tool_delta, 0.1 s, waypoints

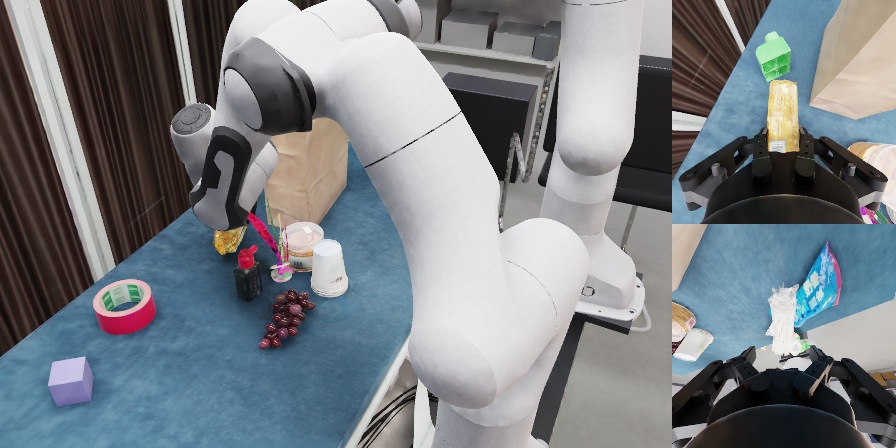R 147 616 1166, 31 82 -48, 84 1 54, 85. L -229 705 1051, 4 90 44, 99 1 -12, 40. Camera 764, -1 57 82, 100 2 0

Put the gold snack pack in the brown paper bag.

R500500500500500500500 L496504420495506502501
